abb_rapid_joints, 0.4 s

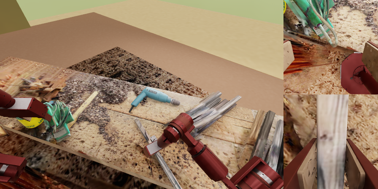R joints 142 -94 -131 -73 24 97 15, 423 -71 25, 22 12 -97, 48 -88 0, 22. L joints 28 77 -68 -109 -37 139 -39, 447 417 270, 28 0 -96, -1 -100 0, 74. Base. Camera 129 0 729, 70 0 -71, 0 -100 1
T_ROB_R: MoveAbsJ [142.0,-94.5,-131.4,-73.5,23.8,96.9,15.0], vmax, fine, tool0;
T_ROB_R: g_MoveTo 22.0;
T_ROB_L: MoveAbsJ [27.8,77.1,-67.6,-109.1,-37.4,138.5,-39.1], vmax, fine, tool0;
T_ROB_L: g_MoveTo 74.0;
Set_base [0.0,0.0,0.0];

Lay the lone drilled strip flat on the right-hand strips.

T_ROB_R: MoveAbsJ [145.8,-95.6,-128.4,-78.5,24.9,105.8,16.0], vmax, fine, tool0;
T_ROB_R: g_MoveTo 0.0;
